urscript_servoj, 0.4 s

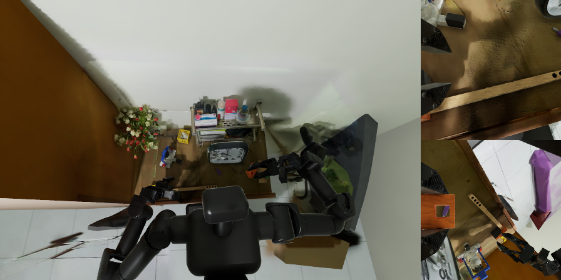R joints 7 -72 14 -99 -11 -58 58, 256 -204 201, -11 84 -54, 65 47 60, 48. L joints 57 41 25 -143 -38 3 -59, 230 275 90, 32 -27 -91, -91 19 -38, 44. Camera 72 40 1344, 33 -1 -94, -4 -100 0
servoj([0.1135, -1.2609, 0.2469, -1.7350, -0.1846, -1.0070, 1.0205]) # right
rq_move(137) # right
servoj([0.9917, 0.7185, 0.4327, -2.5006, -0.6621, 0.0448, -1.0323]) # left
rq_move(146) # left

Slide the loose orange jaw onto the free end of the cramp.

servoj([0.5412, -0.8139, -0.2915, -1.9121, 0.4223, -1.4190, 0.6157]) # right
rq_move(248) # right
servoj([0.8436, 0.7472, 0.4040, -2.2499, -0.1929, 0.0540, -1.2204]) # left
rq_move(148) # left
